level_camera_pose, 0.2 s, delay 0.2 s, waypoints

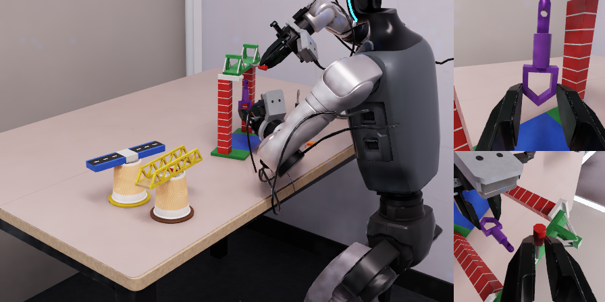R 90 348 1410, -72 66 -20, -55 -72 -42, 10. L 53 472 1446, -56 -16 81, 82 4 57, 31. Camera 564, 0 37 93, 100 -1 0
R522587602428566480445428458010 L513618612444484581582504557031

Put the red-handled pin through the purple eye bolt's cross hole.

R522586602427565480447427457000 L511614613438480575577497563019
